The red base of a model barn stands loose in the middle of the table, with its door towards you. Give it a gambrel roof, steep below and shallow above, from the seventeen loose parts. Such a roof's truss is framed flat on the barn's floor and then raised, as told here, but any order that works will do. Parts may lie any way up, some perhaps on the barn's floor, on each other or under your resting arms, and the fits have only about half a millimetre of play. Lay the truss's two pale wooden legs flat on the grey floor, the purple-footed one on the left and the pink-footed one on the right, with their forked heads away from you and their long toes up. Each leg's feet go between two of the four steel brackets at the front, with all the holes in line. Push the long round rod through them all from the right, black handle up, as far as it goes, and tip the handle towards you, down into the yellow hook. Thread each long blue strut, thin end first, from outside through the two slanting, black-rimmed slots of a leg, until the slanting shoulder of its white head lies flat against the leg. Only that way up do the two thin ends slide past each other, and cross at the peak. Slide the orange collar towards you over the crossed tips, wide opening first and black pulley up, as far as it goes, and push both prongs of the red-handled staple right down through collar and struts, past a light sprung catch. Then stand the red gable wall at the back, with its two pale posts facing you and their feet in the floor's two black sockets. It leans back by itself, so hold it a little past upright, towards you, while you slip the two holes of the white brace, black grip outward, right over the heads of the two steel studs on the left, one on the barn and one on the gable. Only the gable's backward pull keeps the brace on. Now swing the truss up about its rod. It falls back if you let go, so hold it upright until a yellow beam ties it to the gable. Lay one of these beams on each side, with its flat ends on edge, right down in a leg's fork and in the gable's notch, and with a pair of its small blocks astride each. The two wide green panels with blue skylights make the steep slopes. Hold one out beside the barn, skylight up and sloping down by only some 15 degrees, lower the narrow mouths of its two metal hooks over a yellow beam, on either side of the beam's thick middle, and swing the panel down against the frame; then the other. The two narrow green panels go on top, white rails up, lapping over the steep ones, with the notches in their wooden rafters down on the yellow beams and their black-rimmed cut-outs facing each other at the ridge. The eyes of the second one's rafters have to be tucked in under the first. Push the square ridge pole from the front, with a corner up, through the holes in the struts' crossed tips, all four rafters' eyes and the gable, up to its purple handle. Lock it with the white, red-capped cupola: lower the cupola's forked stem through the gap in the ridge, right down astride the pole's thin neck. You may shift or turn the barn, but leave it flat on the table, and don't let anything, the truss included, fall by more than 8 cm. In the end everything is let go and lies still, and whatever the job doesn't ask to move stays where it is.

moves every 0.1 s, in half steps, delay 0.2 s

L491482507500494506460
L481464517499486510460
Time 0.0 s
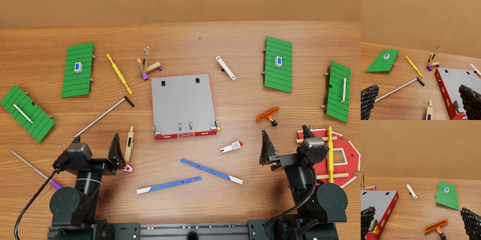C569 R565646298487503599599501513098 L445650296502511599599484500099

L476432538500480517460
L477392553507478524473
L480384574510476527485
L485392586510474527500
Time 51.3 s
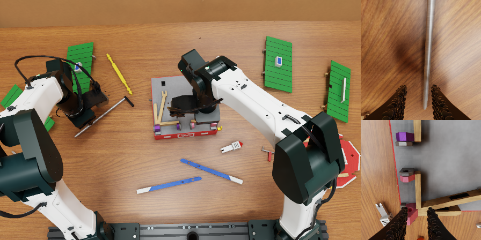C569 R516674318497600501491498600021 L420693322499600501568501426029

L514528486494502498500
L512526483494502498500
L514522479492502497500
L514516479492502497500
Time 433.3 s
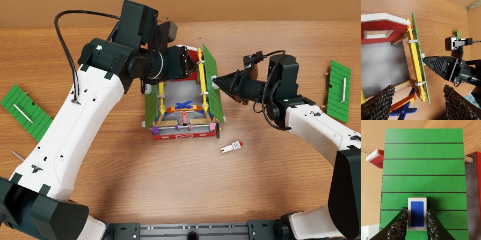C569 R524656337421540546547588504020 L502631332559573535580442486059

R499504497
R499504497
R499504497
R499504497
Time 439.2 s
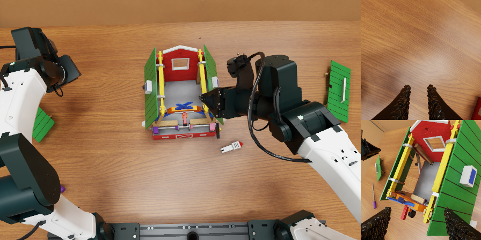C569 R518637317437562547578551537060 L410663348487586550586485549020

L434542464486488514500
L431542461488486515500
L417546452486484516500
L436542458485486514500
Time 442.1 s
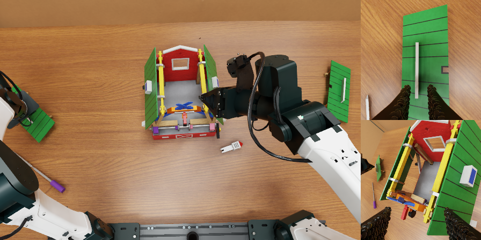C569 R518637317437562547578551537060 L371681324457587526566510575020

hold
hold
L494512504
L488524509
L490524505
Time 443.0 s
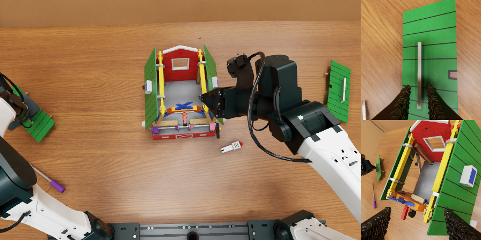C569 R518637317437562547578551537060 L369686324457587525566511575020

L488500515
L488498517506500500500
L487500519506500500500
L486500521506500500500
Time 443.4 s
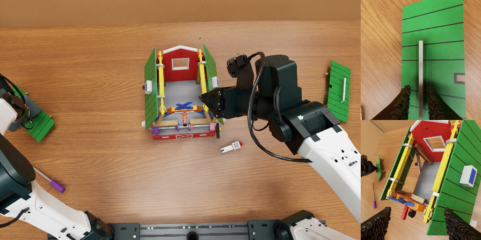C569 R518637317437562547578551537060 L368689324457587524565511575020

L491498520
L494498517
L497498516
L498498516
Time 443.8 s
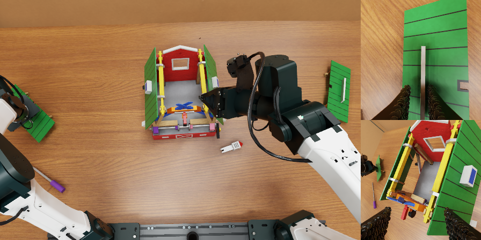C569 R518637317437562547578551537060 L366689324456586525565511575020

L498498516
L499498515
L500498513
L501498509
L504498508
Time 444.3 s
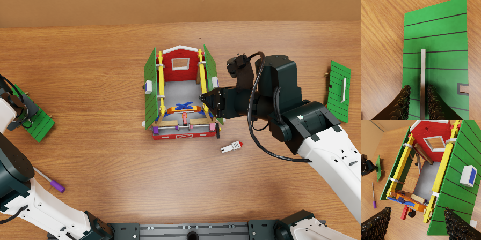C569 R518637317437562547578551537060 L365689325456586525565511575020

L505498504
L503498503
L503498503
L503498503
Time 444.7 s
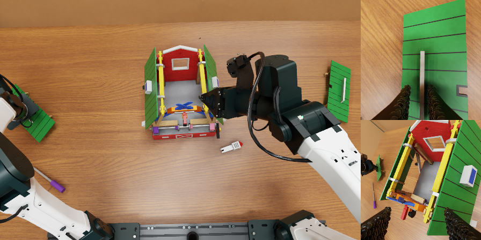C569 R518637317437562547578551537060 L365689326456586526565511575020

hold
hold
L500498500500500500480
L500498500500500500480
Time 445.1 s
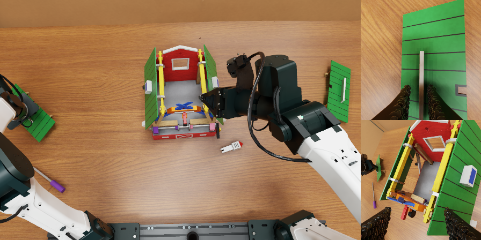C569 R518637317437562547578551537060 L366689326457586526565510575020

L497498497
L497498497
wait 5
L501474503
L504450506501500503496
L521426524505502504496
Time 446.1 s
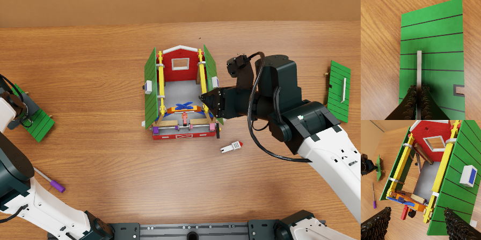C569 R518637317437562547578551537060 L366689326458587526566509575005

L535404544510504508496
L548392562515506512496
L549386570521508514496
L548392563521506512496
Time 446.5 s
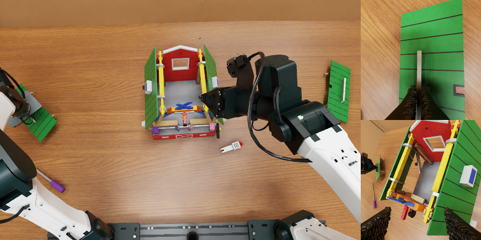C569 R518637317437562547578551537060 L373684329462589524569510572005

L528414542518502510496
L532418537516502508496
L542416538516502508496
L553404548518506509496
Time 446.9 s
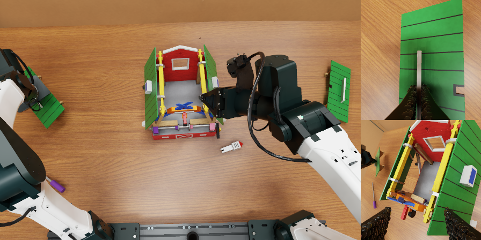C569 R518637317437562547578551537060 L380677336462588530573508568005

L540410542520504509496
L540410537520504509496
L546410533519504507496
L559406538519506507496
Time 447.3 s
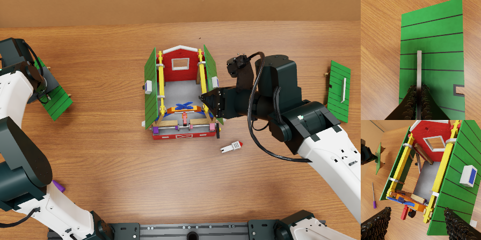C569 R518637317437562547578551537060 L389672342463587534576507564005

L544412532519504507496
L545412529519504507496
L550412526517504506496
L562408528518506504496
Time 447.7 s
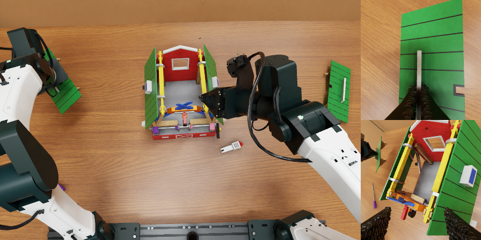C569 R518637317437562547578551537060 L399666346466586538580506560005

L548414525520504505496
L550414522520504505496
L555414517518506504496
L569410520518508504496
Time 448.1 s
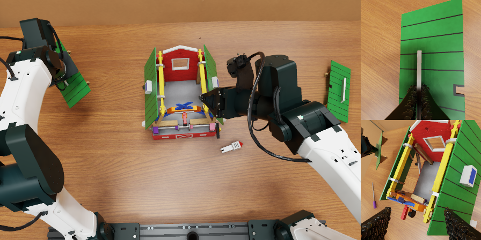C569 R518637317437562547578551537060 L409660349468586541583504555005

L553418519518506504496
L552416516518506504496
L555418511516506503496
L571414510516508502496
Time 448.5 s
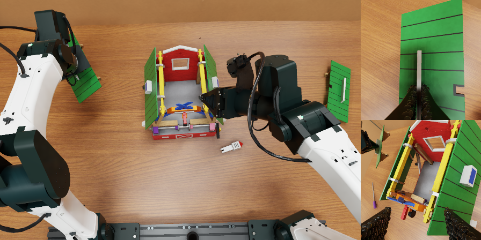C569 R518637317437562547578551537060 L418656351471585543586504550005

L554420510516506502496
L553418506518506502496
L559418502516506502496
L572416500515510499496
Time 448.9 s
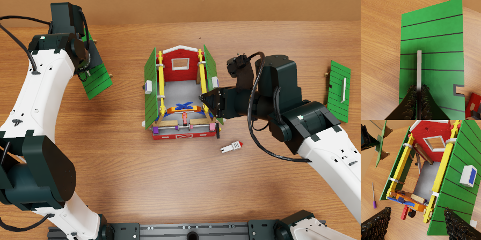C569 R518637317437562547578551537060 L429652353475585545590503544005

L557420505517506500496
L555420500517506500496
L560424493515508499496
L575420491516510497496
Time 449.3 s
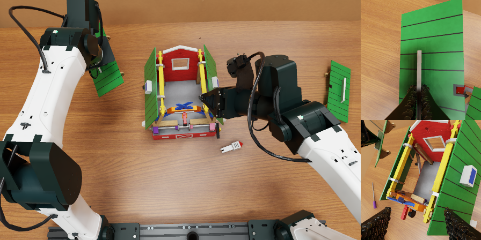C569 R518637317437562547578551537060 L439647353478586547592503538005

L557424495518506498496
L555422490518506498496
L558424485516506497496
L572422481514510496496
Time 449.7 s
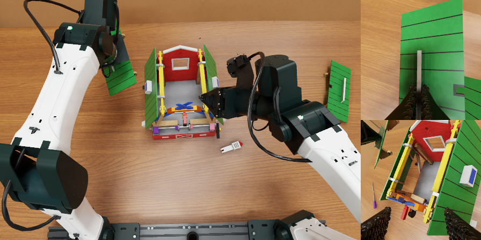C569 R518637317437562547578551537060 L450644351482586548595502532005

L555426488516506497496
L553430483516506497496
L557432476512506496496
L571428468512510496496
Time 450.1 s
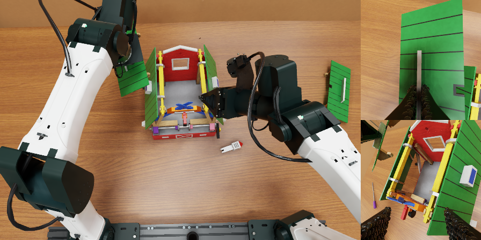C569 R518637317437562547578551537060 L461640349486586549597501525005

L553432481515506495496
L549440475512506496496
L554444466510508497496
L567442460508510496496
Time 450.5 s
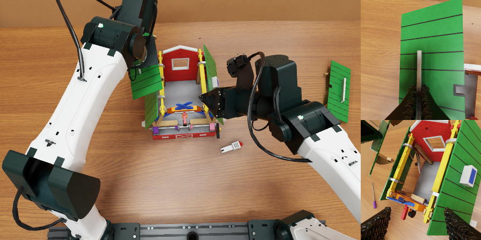C569 R518637317437562547578551537060 L471636345490587548598501518005

L552444472512508496496
L543452473510506495496
L538464469507506498496
L537464466507506498496
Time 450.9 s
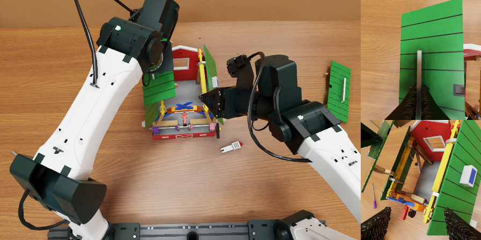C569 R518637317437562547578551537060 L482634339494588546599501511005

L533472471508506496496
L521478478510504497496
L509488482508502496496
L503494484507500498496
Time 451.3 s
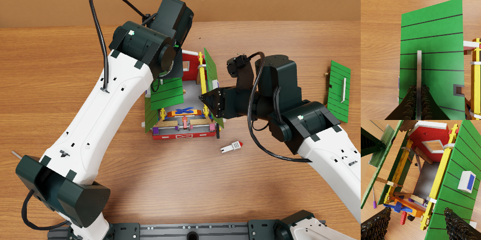C569 R518637317437562547578551537060 L487635336495589546600502507005

L503500484505500498496
L502502484
L502500484
L501498485
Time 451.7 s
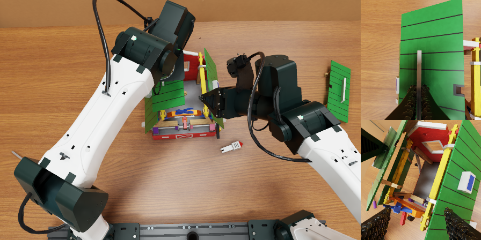C569 R518637317437562547578551537060 L487637336495588547600502507005

L501500485
L501500485
L502494484
L502490484
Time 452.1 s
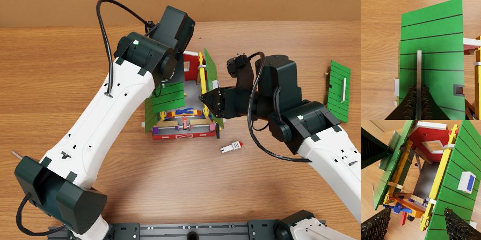C569 R518637317437562547578551537060 L487639336495588548600502507005

L502490484
L502490484
L503490484
L503490484
L503492486
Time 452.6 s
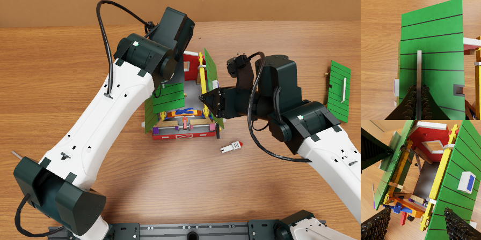C569 R518637317437562547578551537060 L487639336495588548600501507005

L502492488
L504494489
L503492491
L503494491
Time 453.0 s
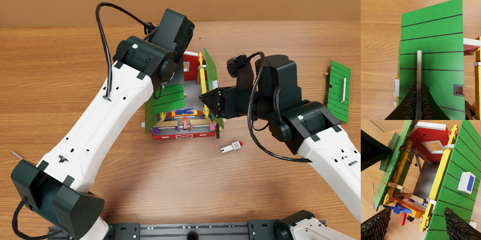C569 R518637317437562547578551537060 L487639336495587549600501508005

L499496496
L494498500498498499496
L495498502
L495496507
L496496511
L497496514
L496494518
L497496520
L496500522
L498502525
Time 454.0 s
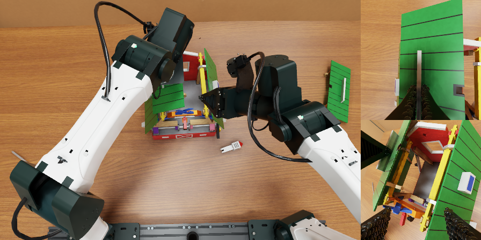C569 R518637317437562547578551537060 L487638336495587549600501508005

L499504527
L498504529
L498504531
L498502531
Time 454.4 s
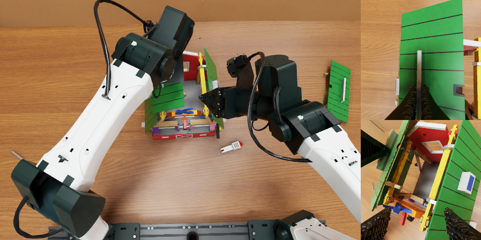C569 R518637317437562547578551537060 L487638336495587548600502508005

L496500530
L496496528
L494494528
L494492530
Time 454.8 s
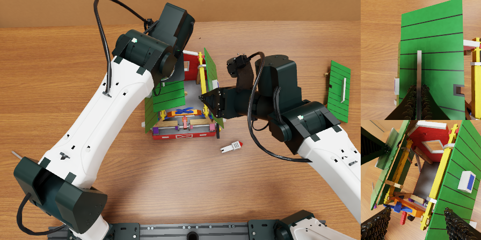C569 R518637317437562547578551537060 L487637336496588548600501507005

L494490530
L494488530
L494486528
L493486527
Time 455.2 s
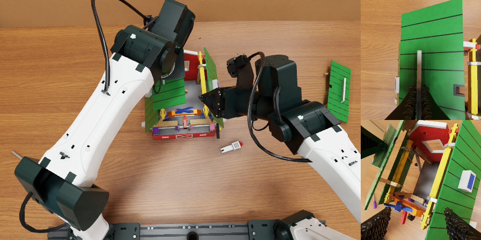C569 R518637317437562547578551537060 L487634337496588547600501507005

L493486527
L493486527
L495486521
L497486514
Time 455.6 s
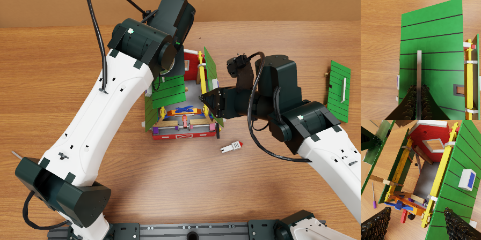C569 R518637317437562547578551537060 L487631336496588547600500507005

L499492508
L499496508
L499496504
L498498499
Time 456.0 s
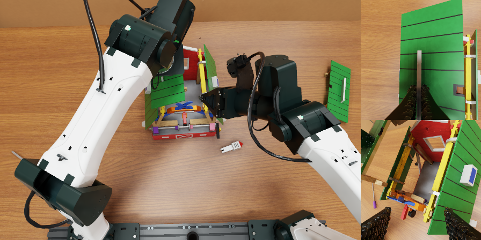C569 R518637317437562547578551537060 L487630335496588547600501507005

L494496498
L493492502508498501496
L492490504509498499496
L493492502508498501496
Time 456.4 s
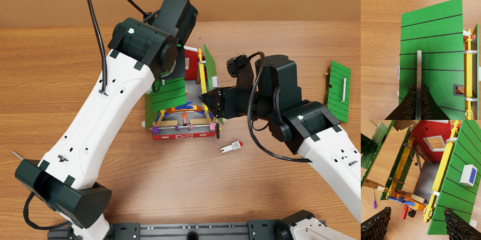C569 R518637317437562547578551537060 L488631333496589546600501507005

L495492502506498500496
L495492507506498500496
L494492511508498501496
L493490513508496501496
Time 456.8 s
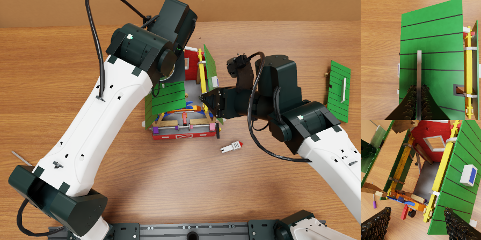C569 R518637317437562547578551537060 L488631332496589546600501506005

L493490513506496502496
L493488514506496502496
L493488514506498502496
L493488514506498502496
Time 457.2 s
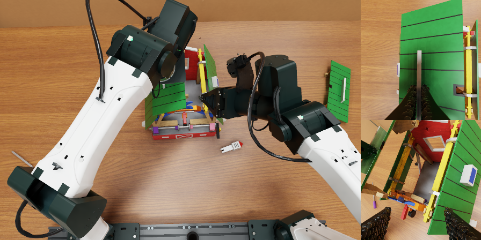C569 R518637317437562547578551537060 L488631332496589546600501506005

L495488513506498500496
L498492512
L499496508
L500498506
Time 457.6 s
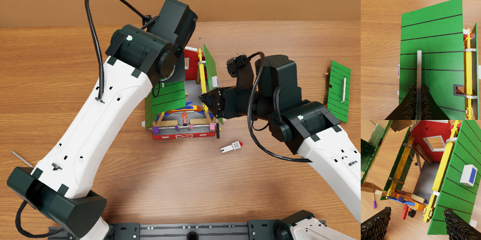C569 R518637317437562547578551537060 L488630332496588548600501507005

hold
hold
hold
L497504501
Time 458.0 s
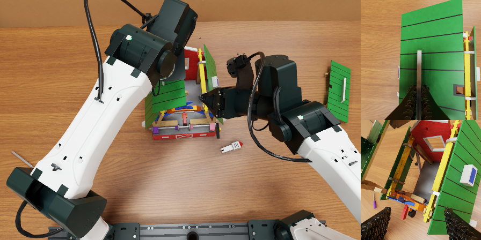C569 R518637317437562547578551537060 L488630333496587549600501507005

L497504501
L498504499
L498504499
L501504498
L501504498
L501504498
L501504498
hold
L501504498
L500504500
L498510499
L496516501
L494522498
L493520495
L496516494
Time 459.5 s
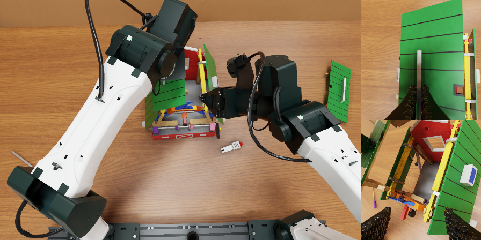C569 R518637317437562547578551537060 L488632334496587549600501507005

L496512494
L494512494
L494508494
L494504492
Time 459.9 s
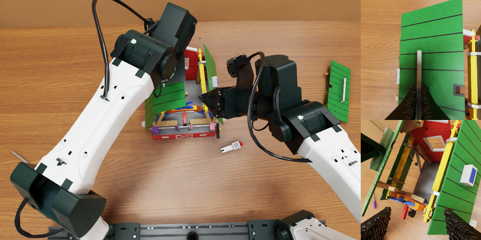C569 R518637317437562547578551537060 L488636335495587548600502507005

L494502492
L494498492
L494496492
L494496492
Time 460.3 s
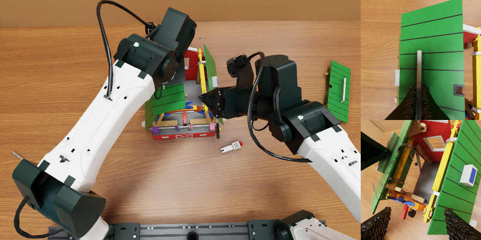C569 R518637317437562547578551537060 L487639335495588548600502507005

L496496492
L496494492
L496494492
L496494492
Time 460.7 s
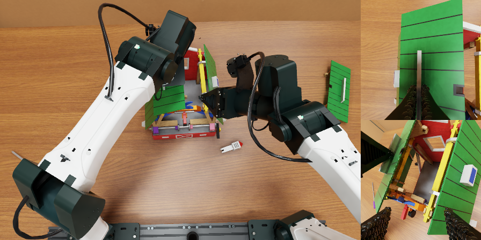C569 R518637317437562547578551537060 L487640335495588548600502507005

L496494492
L494494492
L496492492
L494492492
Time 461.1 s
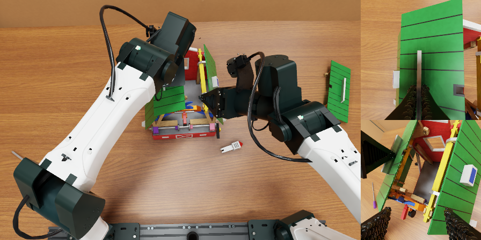C569 R518637317437562547578551537060 L487641335495588548600502507005

L496492492
L496490492
L496490492
L496490492
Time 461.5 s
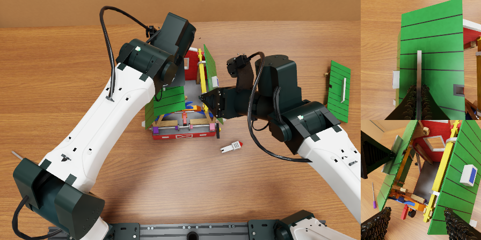C569 R518637317437562547578551537060 L487641335495588548600502507005

L496492492
L498494495
L501496498
hold
hold
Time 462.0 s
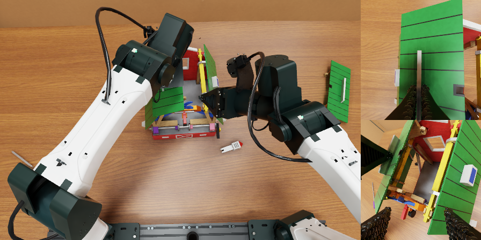C569 R518637317437562547578551537060 L487640334496587549600501507005

hold
L502502501
L504504501
L504506501
L504506501499500497496
L504506501
L503508499
L502508501
L500510500
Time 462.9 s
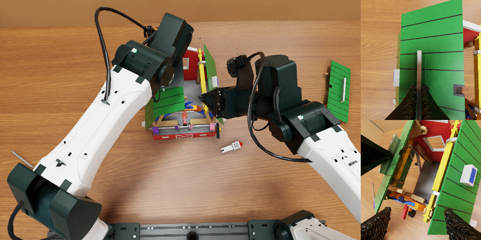C569 R518637317437562547578551537060 L487640334497587549600500507005

L500508500
L500506500
L500506500
L500506500
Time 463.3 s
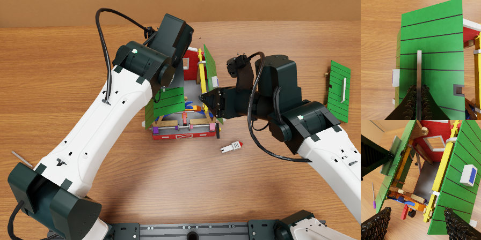C569 R518637317437562547578551537060 L487640334497587549600500507005

L500508500
L500506500
L500506500
L500508500
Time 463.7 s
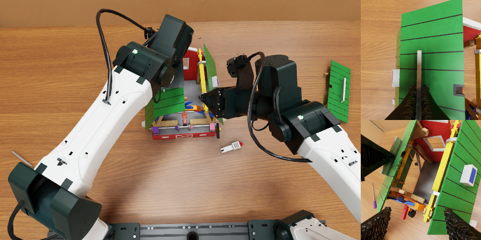C569 R518637317437562547578551537060 L487641334497587549600500507005

L502506501
hold
hold
hold
